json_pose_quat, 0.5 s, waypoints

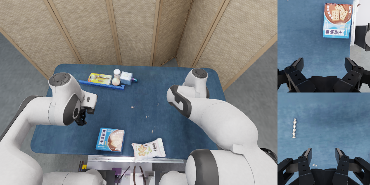R 452 -305 170, 0 0 -100, -99 15 0, 49. L 324 242 293, -2 3 -100, -100 5 3, 85. Camera 58 -38 1034, 48 1 -88, 1 -100 0
{"right": {"position": [0.452, -0.305, 0.170], "rotation": [0.002, 0.652, -0.758, 0.000], "gripper": 0.049}, "left": {"position": [0.324, 0.242, 0.293], "rotation": [0.001, -0.688, 0.725, 0.019], "gripper": 0.085}}

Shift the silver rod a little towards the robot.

{"right": {"position": [0.571, -0.362, 0.036], "rotation": [0.003, 0.587, -0.809, -0.003], "gripper": 0.034}}
